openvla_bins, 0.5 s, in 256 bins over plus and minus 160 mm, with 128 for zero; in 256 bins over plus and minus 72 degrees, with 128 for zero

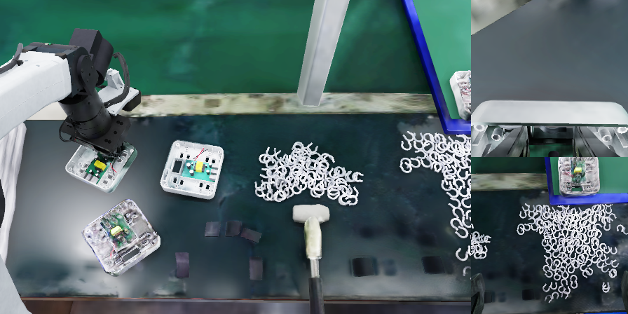R 379 -56 466, 4 -4 100, 100 1 -4, 98. L -235 -17 784, 1 43 90, 91 36 -18, 33. Camera 712, -2 -43 -90

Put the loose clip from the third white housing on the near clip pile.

128 128 128 128 128 128 255 128 128 127 128 128 128 23
